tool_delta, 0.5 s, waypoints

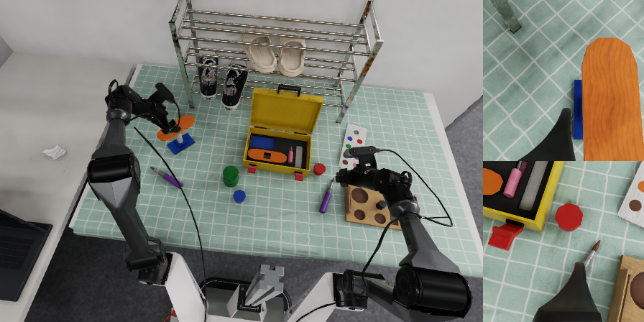R 363 763 397, -6 85 53, 99 -1 13, 56. L -229 758 597, 39 86 32, 62 1 -78, 78. Camera 910, 2 87 50, 100 -3 0

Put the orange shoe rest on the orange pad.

R500500500500500500501 L490503536501500497501
